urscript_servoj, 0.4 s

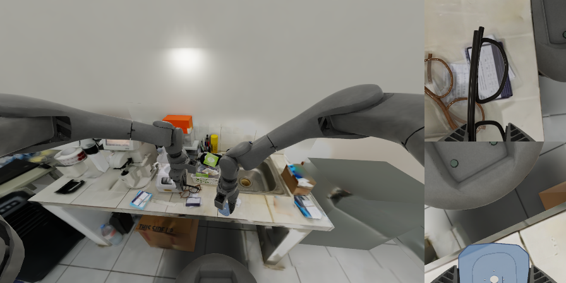R joints 50 -24 -130 -115 11 -22 50, 387 -42 76, 0 0 -100, 48 88 0, 58. L joints -49 50 118 -115 -22 48 -56, 466 190 136, 0 0 -100, -98 19 -1, 29. Base. Camera 51 24 712, 84 1 -54, 1 -100 0
servoj([0.8773, -0.4182, -2.2739, -2.0030, 0.1873, -0.3925, 0.8687]) # right
rq_move(131) # right
servoj([-0.8505, 0.8791, 2.0656, -2.0077, -0.3910, 0.8356, -0.9729]) # left
rq_move(193) # left
set_base([0.000, 0.000, 0.0000])

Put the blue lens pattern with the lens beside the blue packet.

rq_move(143) # right
rq_move(202) # left
set_base([0.002, 0.013, 0.0182])
